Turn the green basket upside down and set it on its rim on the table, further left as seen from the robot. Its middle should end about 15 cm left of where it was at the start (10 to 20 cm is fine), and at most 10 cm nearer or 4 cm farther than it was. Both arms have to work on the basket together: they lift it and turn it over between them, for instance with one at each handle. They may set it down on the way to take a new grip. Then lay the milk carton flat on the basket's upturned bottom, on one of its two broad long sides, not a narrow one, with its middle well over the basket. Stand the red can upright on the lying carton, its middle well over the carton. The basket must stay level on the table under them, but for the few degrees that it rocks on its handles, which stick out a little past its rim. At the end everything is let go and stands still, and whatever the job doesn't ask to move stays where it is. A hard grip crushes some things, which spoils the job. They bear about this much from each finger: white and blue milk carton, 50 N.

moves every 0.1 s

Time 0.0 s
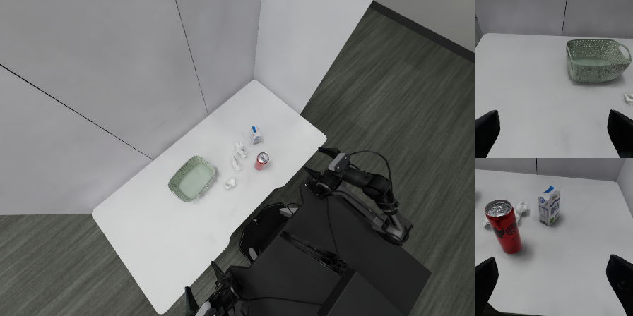C573 R579664301437550559566494575100 L470657199444550566574494567100

R492501502496498500500 L492503505501498498500
R484501504493497500500 L484507510502495496500
R472501508489496501500 L475510518503493494500
R463500511487496501500 L469512524504491493500
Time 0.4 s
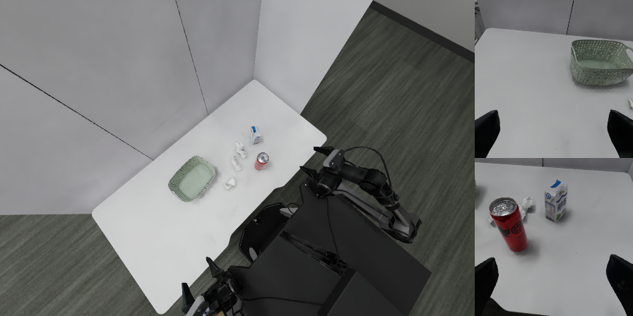C573 R576665302436555554564498577100 L466659201443552564571491570100

R459499511487496502500 L468511527505491493500
R457497510489497502493 L470511529505492495485
R455495510491498503493 L472512530505494497485
R453495510492499503500 L472512531505494498493
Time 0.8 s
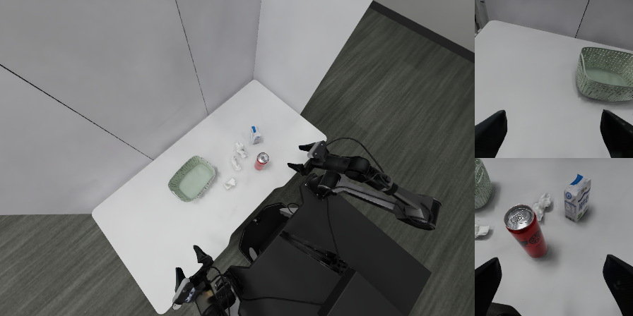C573 R560667305434564540560512579094 L455665211441554560562483577086

R467494508496501502500 L480508522504496499500
R467495508498501502486 L482508523504497498479
R463496508498500503486 L481511526504498498479
R456497508498500503493 L479514531504499497489
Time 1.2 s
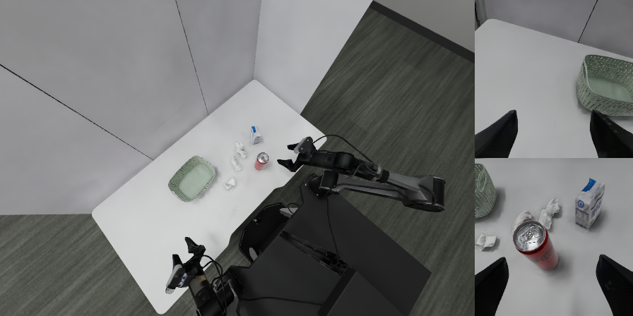C573 R549668307435566537560516578081 L448668219440554559558478578066

R467496506499500504500 L485509524504499499500
R466496505499500504484 L486509525505501497479
R461497504499499504484 L486512529506502495479
R454498504498498505492 L484515534507503493490
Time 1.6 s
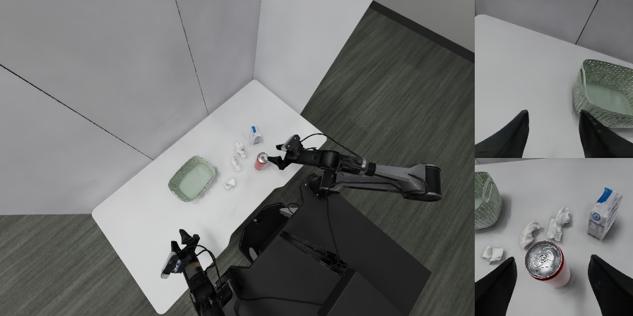C573 R540668309434566536561518577066 L444672226442554561558474578045

R465496503499499505500 L488508526507502495500
R465497503499499506485 L489505525508503493491
R461499502498498506485 L490504524508503493491
R469498502499498505492 L493501521507505493495
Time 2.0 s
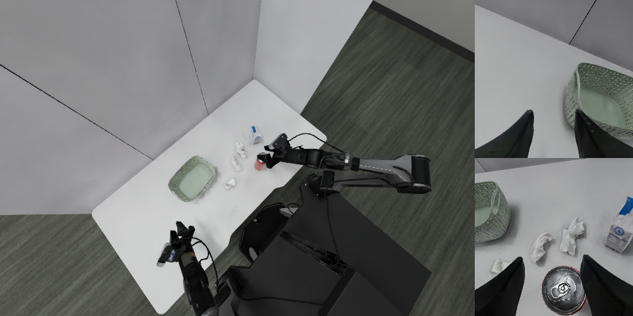C573 R528670310432565534560523577051 L440676234446554565556465575036

R467498501499498505500 L494505522506506491500
R476497500499499504500 L497504517505505493500
R468499500497499506489 L496505519505505492500
R462501500496498507489 L494505520506504490500
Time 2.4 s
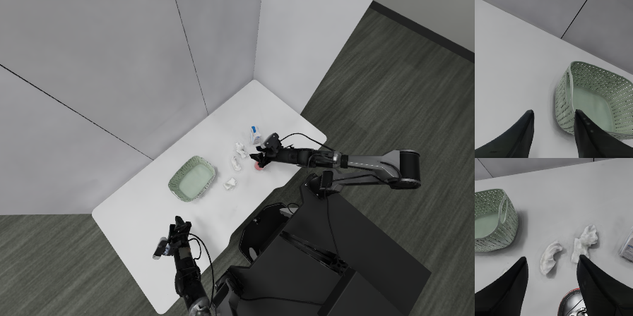C573 R519671311429563531558528576042 L437679240455555570556456570036

R454503499495497508494 L493507523507505488500
R466500499496497507500 L496505517505504491500
R466502498494498507495 L497504516505505491500
R462505498492498507495 L496504517505505490500
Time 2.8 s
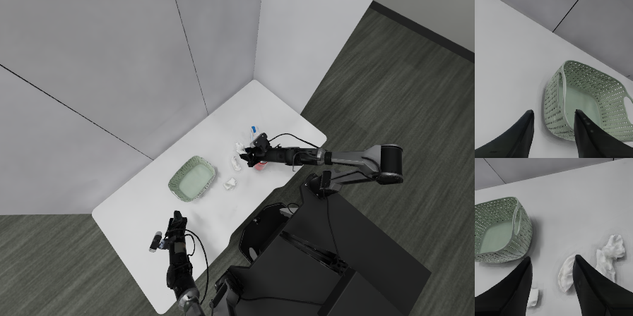C573 R507674310425561526555536575036 L436681245465556575553446565036

R456507498490498508500 L495506519506506488500
R468503498492498507500 L497504514505505491500
R469505498490498507500 L498504514505505490500
R465508497487497507500 L497505516505506488500
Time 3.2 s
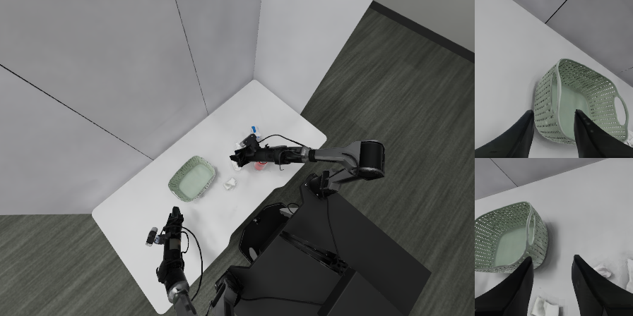C573 R496678310421558518552548571035 L434683250475555579550437560036

R465509497487498507500 L497505516505506488500
R467510496486497507500 L497505516505507487500
R470510497486497506500 L497505514504507487500
R472509498486498506500 L498505513504507488500
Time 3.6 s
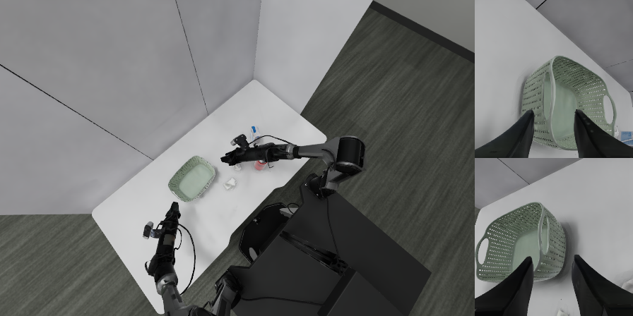C573 R486682308417556509548560564035 L433685254487554583545429554036

R480505498490499504500 L499504509503505491500
R484503498493498504500 L500502506502503495500
R485502499493499504500 L501500503
R486502499493498503500 L501499502
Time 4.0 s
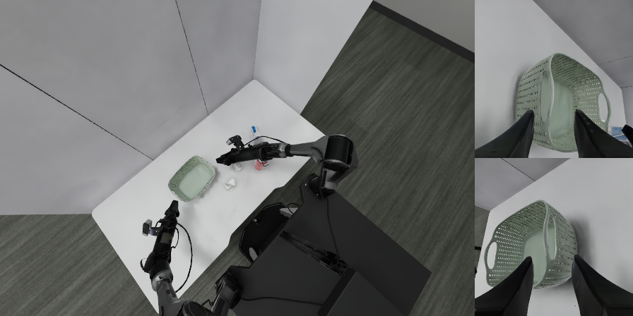C573 R480686307415553502545570556035 L432686256494553584541424551036

R488502499494498503500 L500499502
R490501499495499502500
R490501500496498502500 L500499502
R490501500496499503500
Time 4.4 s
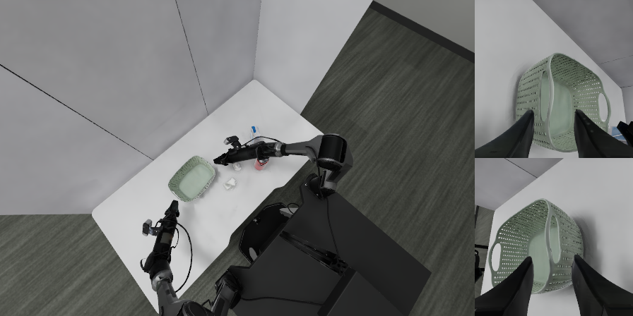C573 R477687307415552498544574552035 L432686256494553584541424551036

R490501500496499503500
R493499500497499502500
R495497502
R497496502
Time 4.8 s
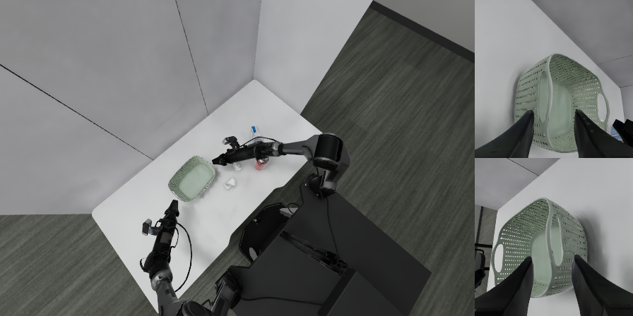C573 R476688306414551496543576549035 L432686257494553585541424550036

R498497502
R498497501
R498497501
R498497501
R498497501
R498497501
R498497501
R498498502
R498498501
R499498501
R499498501
R499498501
R499498501
R499498501
R499498501
R499498501
R499498501
R490502500 L498505507
R481505499 L497511514
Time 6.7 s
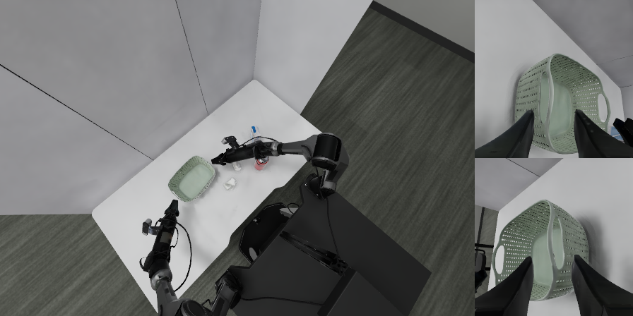C573 R474688307414551496542576549035 L432687257495553585541424550036

R476508498501500501495 L497513520500500500495
R477510497501500500495 L497513521500500501495
R482509498 L497510517
R486507499501501500495 L497508514500499502494
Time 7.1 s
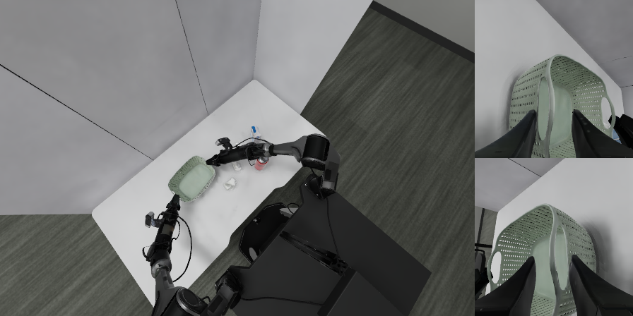C573 R467692307414550495542576550029 L432691263496553585541423549030

R488506500500501500495 L497507512499499502495
R489505500 L497506511
R491504499 L498505509
R492504499501501500495 L498505508500499501495
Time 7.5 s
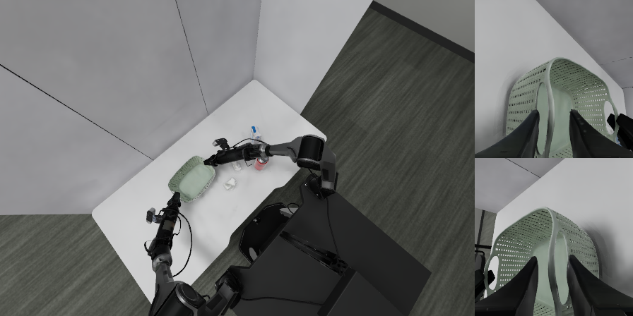C573 R464694307414550495542576549025 L432693267496553585541423550025

R493503499501501500495 L498505507500499501495
R493503499501500500492 L498505507500499501492
R493503499500500500492 L499504507500499501492
R495502499500500500493 L499503505499499501492
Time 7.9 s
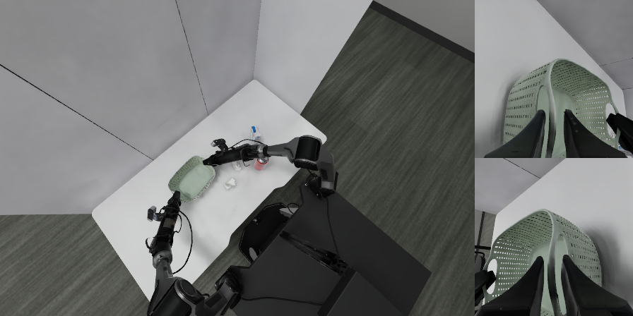C573 R462695307413550496542576549014 L431695268496553585540423550015

R497501499 L499501503499499502495
R498500498 L500500503
R498499498 L500499503
R498499498 L500499502
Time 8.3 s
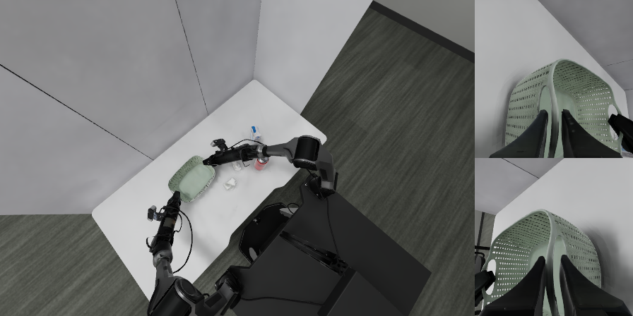C573 R462695307413550496542577549012 L431695269495553585541424550012

R498499498 L500499502
R499499498501500500495 L500499502500500501495
R499498498501500500495 L500499502500500501495
R498498497501499500495 L501498502500500501495
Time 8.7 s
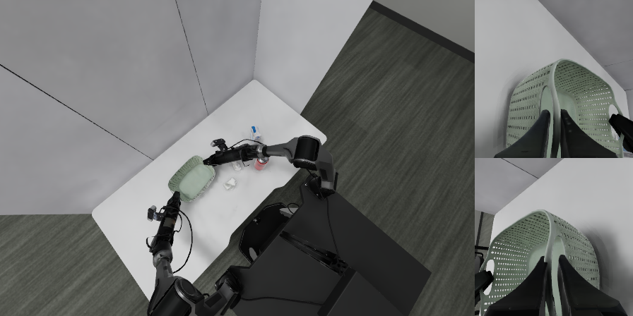C573 R462695307414550496542576550009 L431695269495553584541424550008

R499498497500500500495 L501499502500500500495
R499498497500500500495 L501499502500500500495
R499498497499500500506 L501499502500500500506
R499499497 L501499502
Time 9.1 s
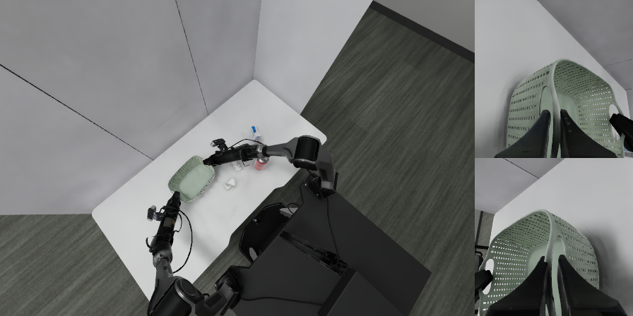C573 R461695307414550496542576551008 L431695269495553584542424550007

R499498497 L501499502
R499498497 L501499502
R499498497 L501499502
R499498497 L501499502
R499498497 L501499502
R499498497 L501499502
R499498497
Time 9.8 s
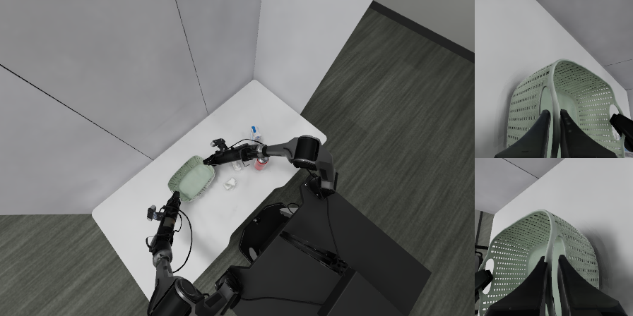C573 R461695307414550496542576550008 L431695269495554584542425550007

R499498497
R499499497
R499499497
R499498497
R499489495499498503500 L502490500502502501500
R499479494499496505500 L503481499503504503500
R497472491502492511500 L502474498506507508500
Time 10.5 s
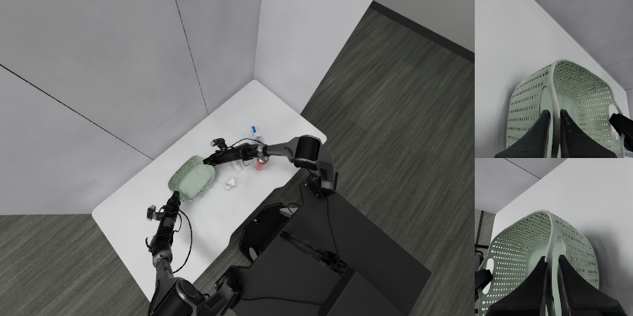C573 R462695307413550496541576551008 L431694269495554584542425551007

R495468489505488516500 L501470498509510513500
R494469486509484518500 L501472496510512517500
R493471484512483517500 L502476494510514519500
R493475481514481516500 L501481492509514520500
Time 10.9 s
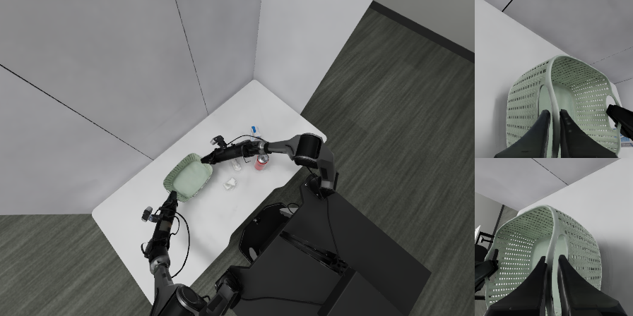C573 R460687306408537487522577560008 L430685268497545589556427538008

R492479479516480514500 L501485490507514520500
R491483478519479513500 L501489487505514521500
R492485477521480512500 L502492486504514522500
R492490475522480512500 L501496484503514523500
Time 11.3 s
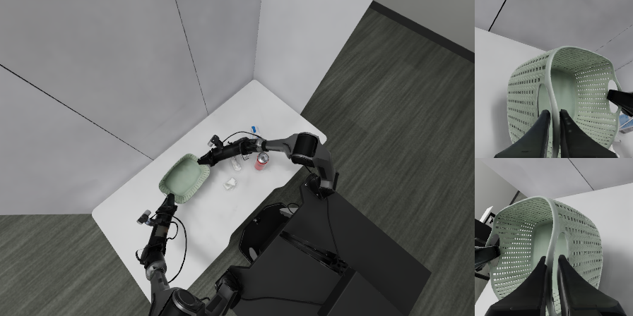C573 R457683303407530477503568573008 L429682265500539592573437527008

R492494475523481511500 L499498483503512523500
R492497474524481511500 L498500482502511523500
R492499473525482510500 L498503481501510523500
R491501473526483509500 L496505480499508524500
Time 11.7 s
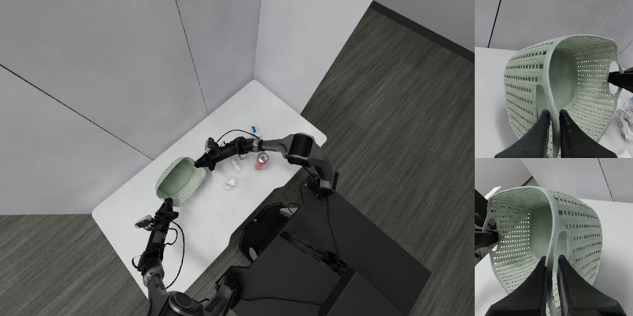C573 R454682300409527469488554584008 L428682261500538593585452519007

R491503473527484509500 L495505479499507524500
R491505473527485509500 L495506479498507525500
R491507474527486510500 L494505479498507526500
R491509475527487511500 L494506480498507526500
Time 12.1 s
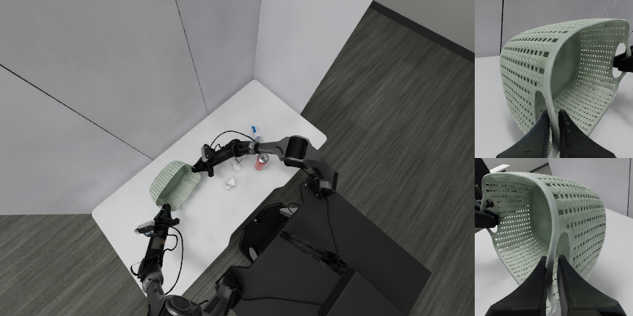C573 R450684293412528463470527592008 L425685255496540592596475515006

R490508477525487512500 L495507480498508526500
R491507479523487514500 L496507481498510525500
R491505479521486515500 L497507482497511524500
R493506480521485515500 L498509483496512523500
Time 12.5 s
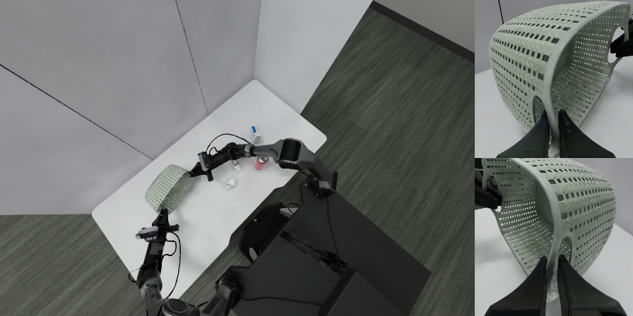C573 R447687288413526458457504590008 L423686250494541591600499508006

R493505480520484515500 L498511483496513522500
R494507480521484515500 L497513484496513523500
R494509480523483514500 L496514484495513524500
R495511481524484514500 L496516485495513525500
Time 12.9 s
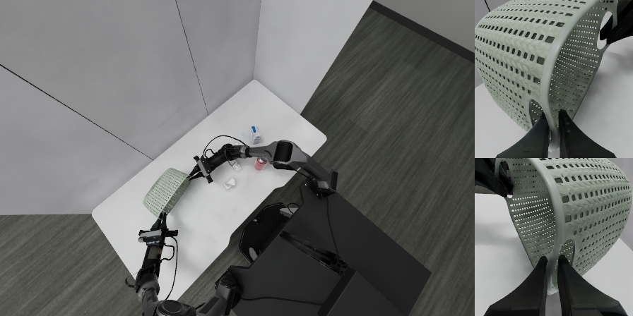C573 R445691285417524450446484582008 L421689246494542591598519497006

R495510482526484514500 L496520485495513526500
R495509483526486515500 L497523485495514526500
R495508484526486515500 L498524484495515526500
R494504485526487516500 L498525484495515526500
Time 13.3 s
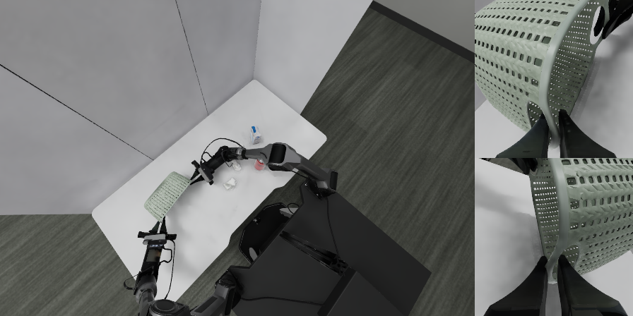C573 R444699282422529445438465570008 L419692243494541591591539488006

R494501487524488517500 L499526484495515526500
R494498489523489517500 L500527485494516526500
R493495490522491516500 L500528485494516526500
R492493491522492516500 L499528485493515526500
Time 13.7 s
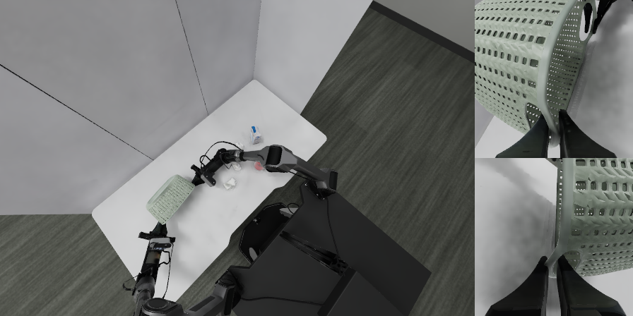C573 R444707279425535443435442549007 L418697241498539592574562475006

R491491491522492515500 L499528485493515526500
R492491491523493515500 L498528485492513527500
R493492489524493514500 L497526485492512527500
R494495488525494512500 L495525486492510527500
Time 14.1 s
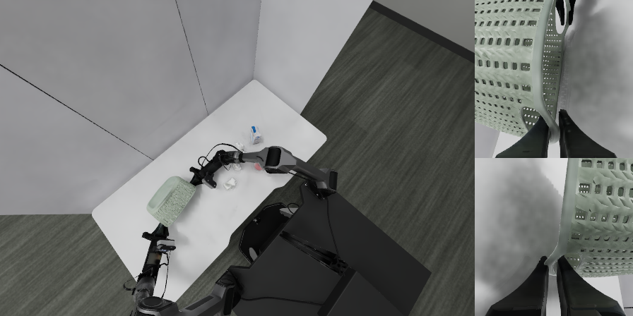C573 R442709280424540448440426530007 L418702239500541591554577465006

R496496488526496510500 L495525487491508527500
R497498488526497508500 L495524488490507525500
R497500487525499506500 L495523488490505523500
R498502488524501502500 L496525489488503520500
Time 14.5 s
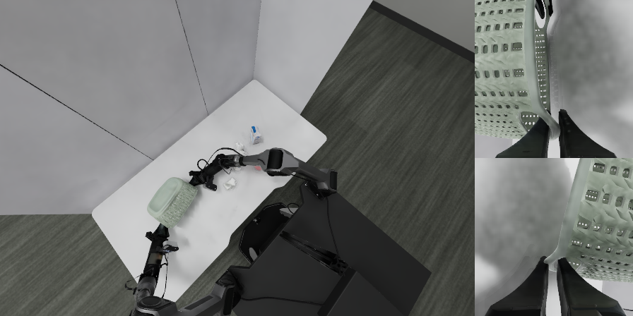C573 R441711280422548460445417508008 L417704238497544590533585459006

R499506488524503498500 L497529488484502518500
R500503487516501498500 L497527488485501513500
R500499484508499499500 L497524488486501509500
R501497482502497500514 L497522488488500506514
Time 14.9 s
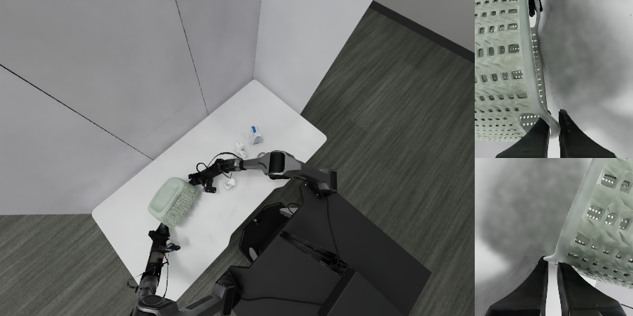C573 R441713282422556472443418494008 L417706238494547588524586456006

R501497481 L497521488489499505506
R501495480498497500496 L497520488490499504500
R502495478498496500492 L499515490493499503500
R502496479498496500500 L499513490494498501500
